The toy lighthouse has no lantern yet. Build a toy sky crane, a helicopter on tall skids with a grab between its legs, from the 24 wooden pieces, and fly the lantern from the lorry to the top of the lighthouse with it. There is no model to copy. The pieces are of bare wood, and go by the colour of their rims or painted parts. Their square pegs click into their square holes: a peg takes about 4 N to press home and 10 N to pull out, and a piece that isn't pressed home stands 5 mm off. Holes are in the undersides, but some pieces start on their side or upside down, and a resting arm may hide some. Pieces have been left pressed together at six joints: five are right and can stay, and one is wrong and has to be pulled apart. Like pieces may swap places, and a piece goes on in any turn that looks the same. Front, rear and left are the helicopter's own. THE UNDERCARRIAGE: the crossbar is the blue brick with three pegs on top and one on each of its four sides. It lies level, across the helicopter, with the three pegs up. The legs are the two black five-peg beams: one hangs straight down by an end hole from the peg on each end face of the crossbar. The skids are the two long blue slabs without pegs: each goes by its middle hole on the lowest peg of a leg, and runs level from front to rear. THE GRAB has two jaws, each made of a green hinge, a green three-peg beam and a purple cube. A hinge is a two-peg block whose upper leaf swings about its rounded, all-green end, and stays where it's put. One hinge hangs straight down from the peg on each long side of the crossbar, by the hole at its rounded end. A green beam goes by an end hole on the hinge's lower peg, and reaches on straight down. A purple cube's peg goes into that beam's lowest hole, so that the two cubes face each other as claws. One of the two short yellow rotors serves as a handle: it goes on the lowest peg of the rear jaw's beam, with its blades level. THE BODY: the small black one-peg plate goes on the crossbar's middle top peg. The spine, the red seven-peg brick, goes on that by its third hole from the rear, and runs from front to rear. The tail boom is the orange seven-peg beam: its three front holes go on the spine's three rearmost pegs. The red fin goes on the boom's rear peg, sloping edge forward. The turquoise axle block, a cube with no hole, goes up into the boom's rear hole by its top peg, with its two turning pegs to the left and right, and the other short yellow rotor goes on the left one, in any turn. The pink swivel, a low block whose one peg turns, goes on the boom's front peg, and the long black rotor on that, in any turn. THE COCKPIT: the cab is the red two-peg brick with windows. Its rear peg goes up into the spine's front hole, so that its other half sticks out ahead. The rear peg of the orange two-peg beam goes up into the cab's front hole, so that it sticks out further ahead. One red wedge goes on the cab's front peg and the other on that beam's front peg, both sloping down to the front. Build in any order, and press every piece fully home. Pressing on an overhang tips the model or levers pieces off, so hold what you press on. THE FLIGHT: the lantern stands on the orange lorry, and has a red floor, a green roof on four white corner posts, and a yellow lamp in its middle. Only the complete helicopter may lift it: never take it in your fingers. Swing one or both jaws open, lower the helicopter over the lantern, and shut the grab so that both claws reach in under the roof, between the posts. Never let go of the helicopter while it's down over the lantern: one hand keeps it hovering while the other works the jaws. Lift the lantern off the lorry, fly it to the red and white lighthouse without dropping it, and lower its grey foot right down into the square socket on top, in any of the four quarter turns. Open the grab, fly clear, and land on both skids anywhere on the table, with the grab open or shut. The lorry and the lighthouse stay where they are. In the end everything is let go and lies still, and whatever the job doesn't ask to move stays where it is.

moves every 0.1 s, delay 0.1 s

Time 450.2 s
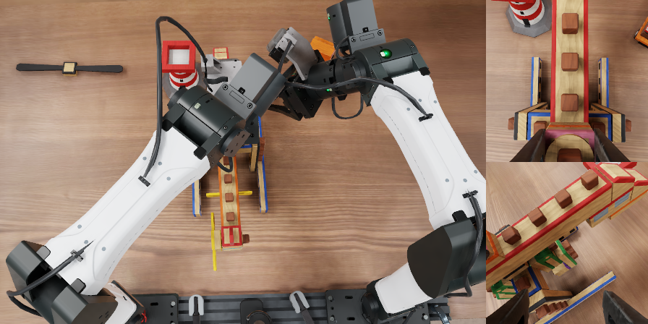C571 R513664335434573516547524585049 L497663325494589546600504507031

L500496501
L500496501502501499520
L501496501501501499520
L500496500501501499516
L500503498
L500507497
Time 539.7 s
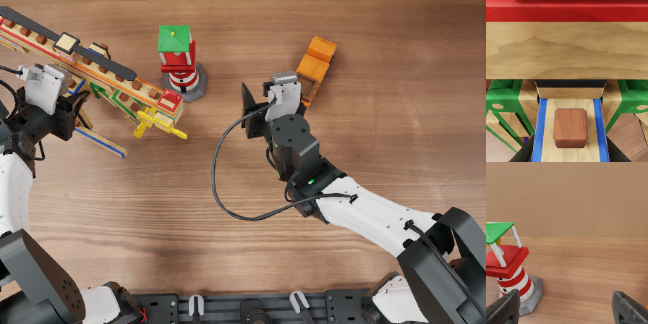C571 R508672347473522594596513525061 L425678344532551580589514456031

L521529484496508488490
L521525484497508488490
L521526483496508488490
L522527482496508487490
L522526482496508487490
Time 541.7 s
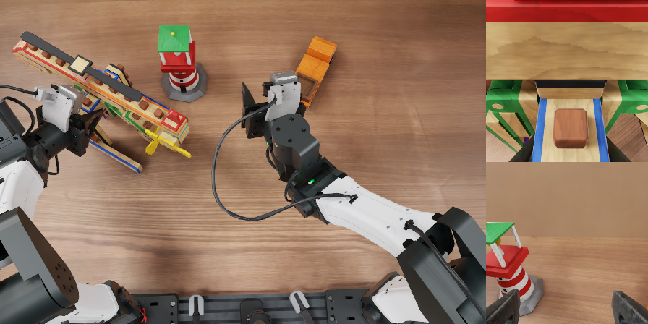C571 R508672347473522594596513525061 L429689341542549577587504450031

L502504498
L502504498
L501503498
L501504498
L501503498
L501503498499500499519
L500503498498500499519
L500503498499500499516
L494501503499497503500
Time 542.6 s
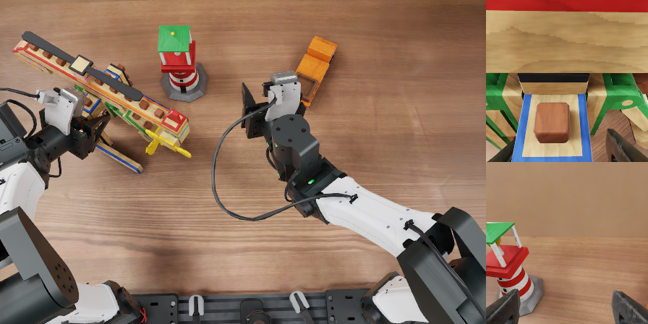C571 R508672347473522594596513525061 L431690339545547575586501448048

L494501503499497503500
L494501503499497503500
L488495497500497503500
L484488491501498504500
L480480482502499504500
L477471478504499505500
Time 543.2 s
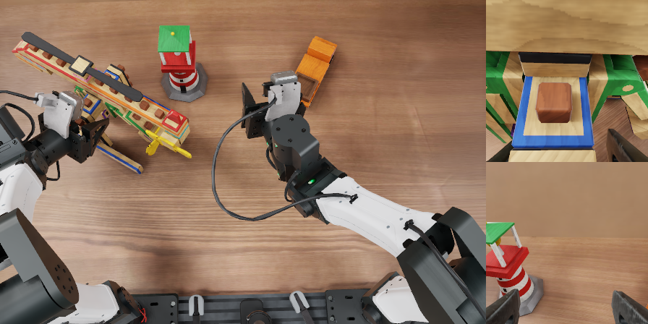C571 R508672347473522594596513525061 L430691336544551574586498450049

L475461476507500505500
L474455476508502506500
L474451478510502506500
L476449480511502507500
L484460489511503508500
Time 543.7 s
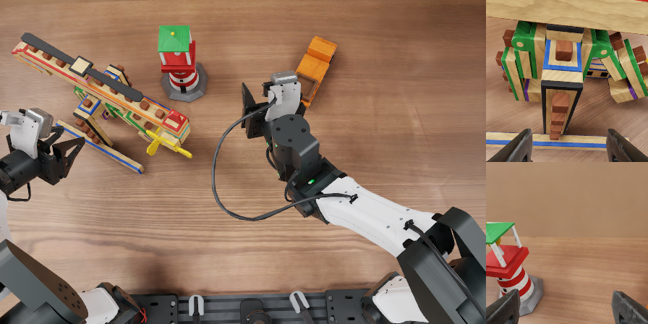C571 R508672347473522594596513525061 L422682323544553572588492453049

L489471499511503508500
L494481503508503506500
L495485502506501504500
L494486503505500504500
L494487503505500503500
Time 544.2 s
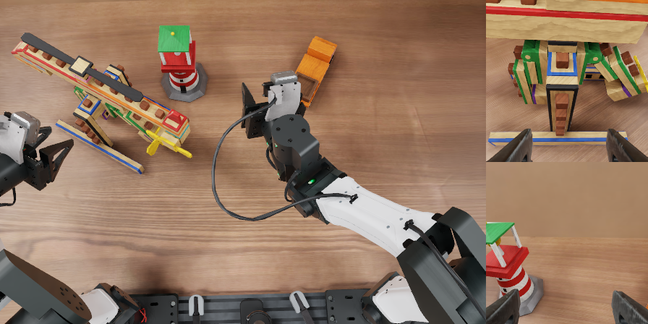C571 R508672347473522594596513525061 L420677320544551574587498450049

L495488503504500503500
L497491502503500502500
L499495501
L499498500
hold
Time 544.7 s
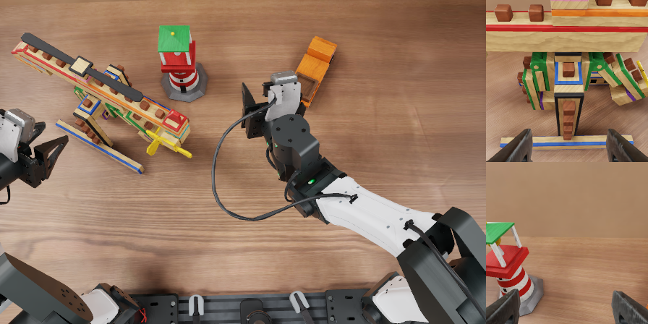C571 R508672347473522594596513525061 L419674321543549576587502450049

hold
hold
hold
hold
hold
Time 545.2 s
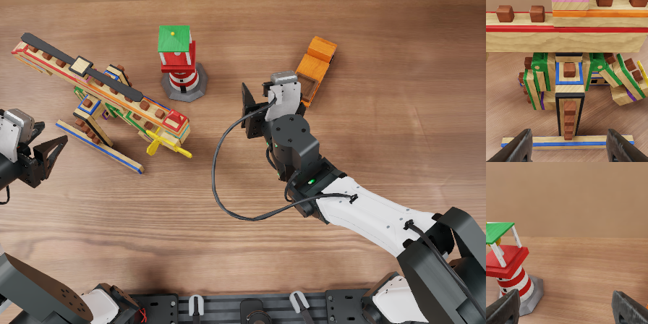C571 R508672347473522594596513525061 L418673321543549576587502450049

hold
hold
hold
hold
hold
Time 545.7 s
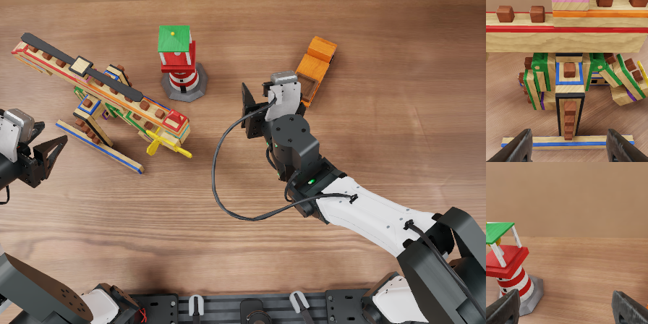C571 R508672347473522594596513525061 L418673321543549576587502450049

hold
hold
hold
